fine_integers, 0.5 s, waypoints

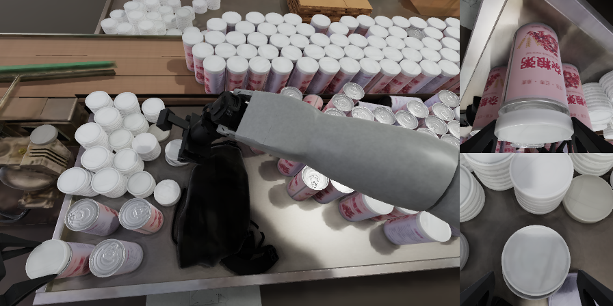R 535 16 56, 10 57 -81, 99 -16 0, 72. L 277 249 121, 27 -39 -88, 83 56 0, 64. Camera 259 -60 550, 45 -9 -89, -8 -100 6
53495,1611,5558,-20330,-17253,-6577,7235,27674,24894,12136,12596,23732,-3191,6380

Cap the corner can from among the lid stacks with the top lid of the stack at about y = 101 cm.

53368,1509,4247,-20369,-17239,-6512,7254,27656,24823,11065,12611,23725,-3199,5968
